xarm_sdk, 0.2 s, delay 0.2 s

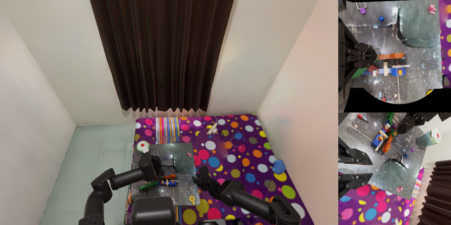R 388 -260 154, 56 32 -76, 50 -87 -1, 21. L 434 -24 81, 1 -27 -96, -100 0 -1, 0. Camera -40 -46 1335, 65 -2 -76, 0 -100 2
right.set_servo_cartesian([387.6, -259.6, 153.6, -179.4, -40.1, 29.3])
right.set_gripper_position(166)
left.set_servo_cartesian([434.5, -24.4, 81.4, -179.2, -15.6, -90.0])
left.set_gripper_position(0)

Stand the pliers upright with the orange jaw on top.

right.set_servo_cartesian([387.7, -259.7, 153.6, -179.4, -40.1, 29.3])
right.set_gripper_position(162)
left.set_servo_cartesian([433.7, 12.5, 118.3, -180.8, -19.1, -92.6])
left.set_gripper_position(123)
